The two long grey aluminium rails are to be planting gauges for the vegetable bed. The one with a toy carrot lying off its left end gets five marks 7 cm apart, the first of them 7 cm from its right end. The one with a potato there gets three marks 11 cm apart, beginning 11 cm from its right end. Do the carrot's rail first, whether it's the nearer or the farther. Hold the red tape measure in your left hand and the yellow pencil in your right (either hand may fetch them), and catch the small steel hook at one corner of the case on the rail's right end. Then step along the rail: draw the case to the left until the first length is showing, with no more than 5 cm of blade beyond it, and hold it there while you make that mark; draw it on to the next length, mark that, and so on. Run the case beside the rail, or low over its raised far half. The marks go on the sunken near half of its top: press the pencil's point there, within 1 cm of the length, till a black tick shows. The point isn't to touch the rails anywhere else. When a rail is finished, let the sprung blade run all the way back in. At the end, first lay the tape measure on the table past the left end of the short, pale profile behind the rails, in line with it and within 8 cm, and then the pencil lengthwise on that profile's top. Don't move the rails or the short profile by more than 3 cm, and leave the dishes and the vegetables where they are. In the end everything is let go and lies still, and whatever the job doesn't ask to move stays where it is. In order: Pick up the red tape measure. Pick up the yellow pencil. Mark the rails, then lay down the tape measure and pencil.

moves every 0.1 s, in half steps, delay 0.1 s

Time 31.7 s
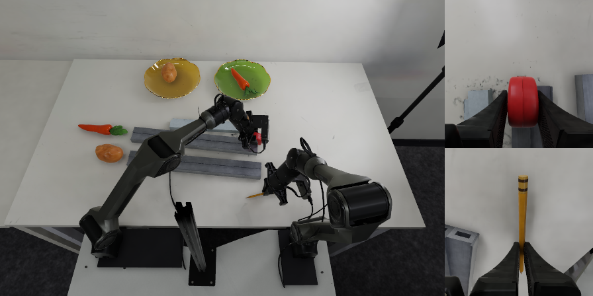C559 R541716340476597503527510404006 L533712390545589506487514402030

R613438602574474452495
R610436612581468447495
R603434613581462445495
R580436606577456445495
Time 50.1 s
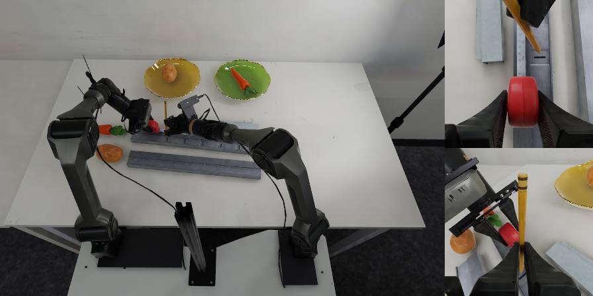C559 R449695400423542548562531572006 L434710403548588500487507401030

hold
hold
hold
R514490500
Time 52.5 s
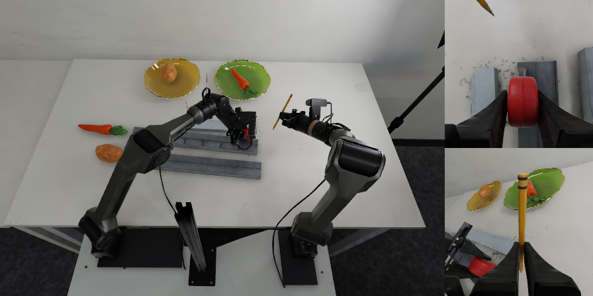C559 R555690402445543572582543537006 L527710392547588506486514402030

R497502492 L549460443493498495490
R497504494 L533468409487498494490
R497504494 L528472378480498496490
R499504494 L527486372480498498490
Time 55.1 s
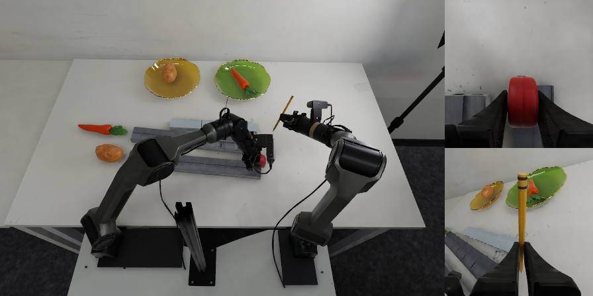C559 R554690401444541571581545538006 L534712366543590495489500401030

hold
L500504502
L500508500
L500512500
L498516502
L490516503
L482514502
L471510503
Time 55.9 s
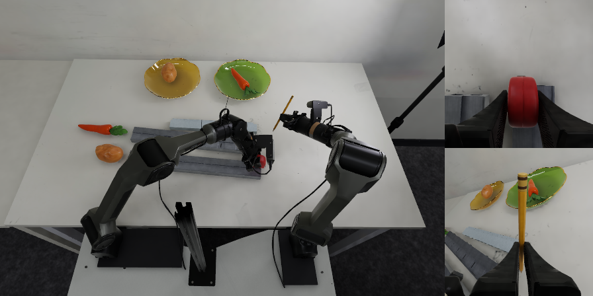C559 R554690401444541571581545538006 L533713366544590496490500401030

L463510506
R498500500 L453508509500502504490
R496500498 L444506510
R474502485500492500495 L432504510499502506490
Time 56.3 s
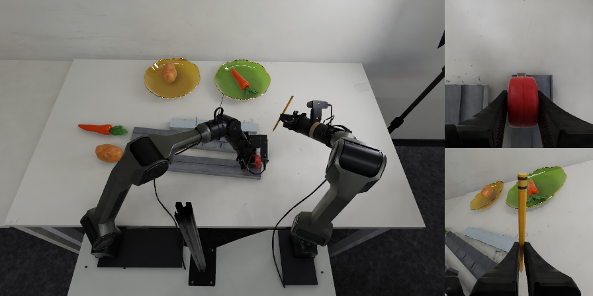C559 R554690401444541571581545538006 L528712366544590495490500401030

R449504470500482498495 L424502511499502506490
R412502443500468498495 L414502512501502506490
R386500422502456498495 L406502513
R373498400504448496495 L395502516
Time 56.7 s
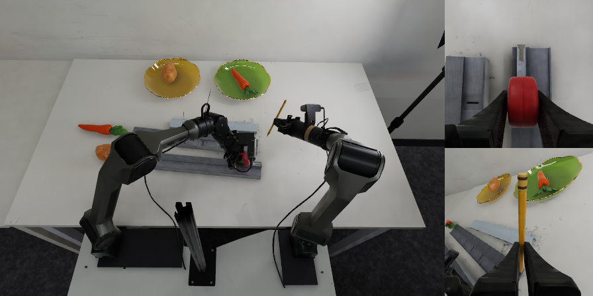C559 R543693394435542563575547546006 L515711367543590495489500401030

R372498388504446496495 L389504515
R383500385504448498495 L398506514
R392502389504452498495 L410506512
R407510417504464498495 L439508507
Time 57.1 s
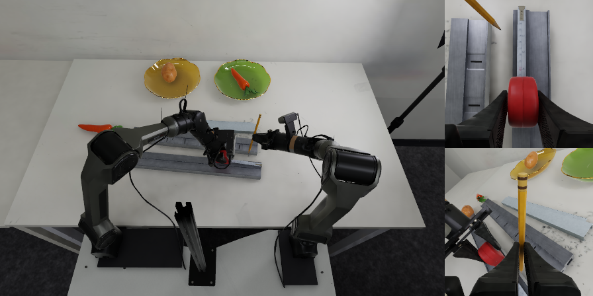C559 R524694376420542543559547565006 L500710369543590495489500401030

R420516442504474498495 L459508503
R441514473504486498495 L478510501
R461516493504496498495 L484510500
R479516504 L486510500
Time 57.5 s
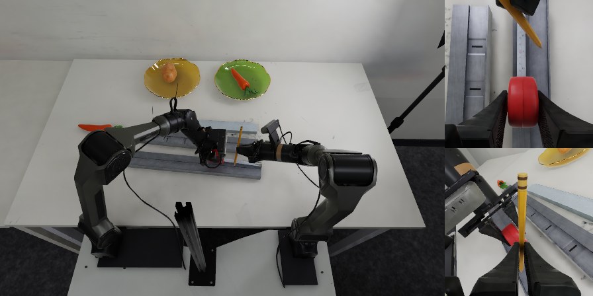C559 R512695369415541534551546573006 L497710369543590495489500401030

R492512503 L488510503
R498508502 L488510503
R500506500 L488510501
R500506500 L490510501
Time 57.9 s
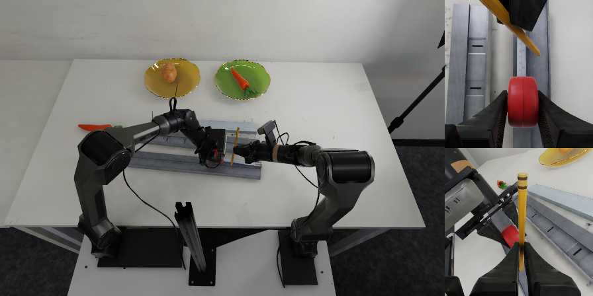C559 R511696369415540534551546573006 L496710370543590495489500401030

R500508500 L492508499
R500506500 L494504499
L496504498
L498504498
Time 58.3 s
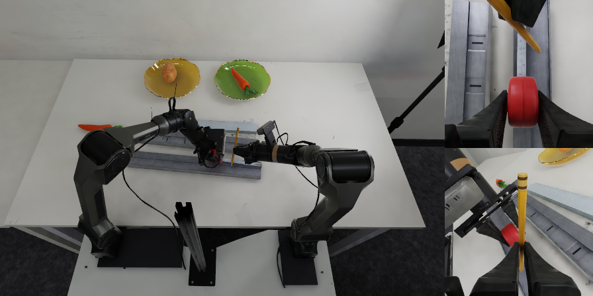C559 R511697369416542534552545573006 L495710370543590495489500401030

hold
hold
R500504500
R498510502
R498520502
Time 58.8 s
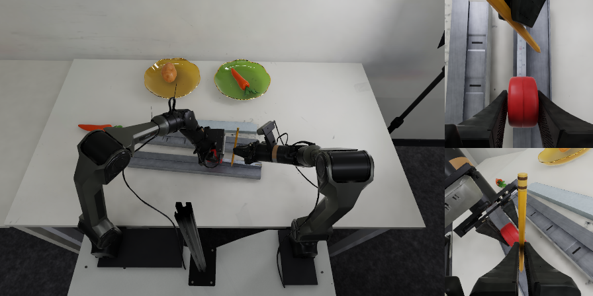C559 R511698369416542534552545573006 L495710370543590495489500401030

R498530502
R500532500
R502528496
R500518496
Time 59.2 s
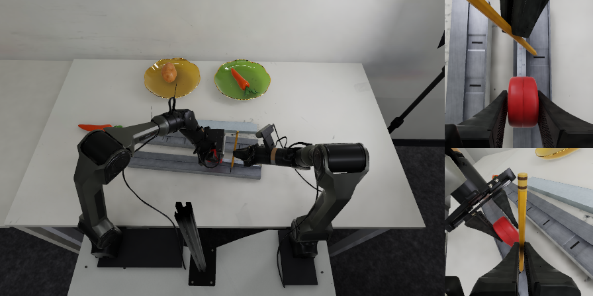C559 R511702370416542535552545572006 L495710370543590495489500401030

R503518494
R503508494
R505500495
R504484496
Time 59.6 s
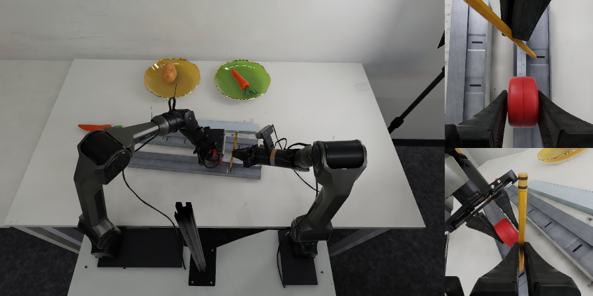C559 R510702370415539535551545573006 L495710370543590495489500401030

R504466498
R502464498
R500464502
R500476504
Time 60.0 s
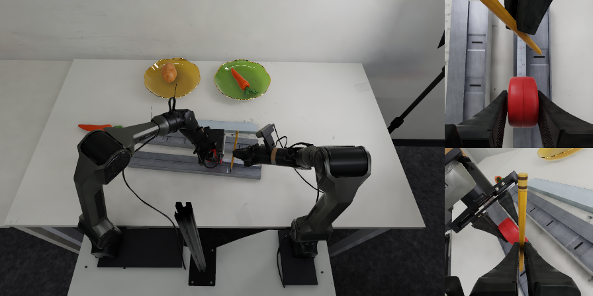C559 R511699368416542534552546572006 L495710370543590495489500401030

R501482506
R501486506
R501486506
R499486506
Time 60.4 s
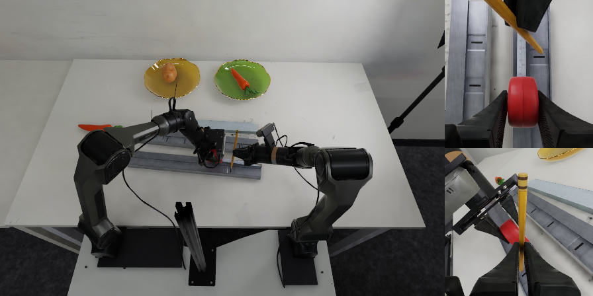C559 R511699368416542534552547571006 L495710370543590495489500401030

R499486506
R500488504
R502494502
hold
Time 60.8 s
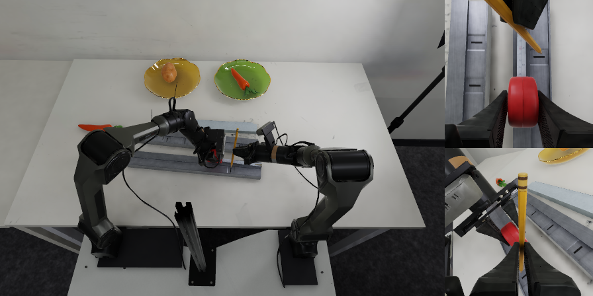C559 R511697369416542534552545572006 L495710370543590495489500401030

hold
hold
hold
R488496503 L486500502
R473494505 L471500505
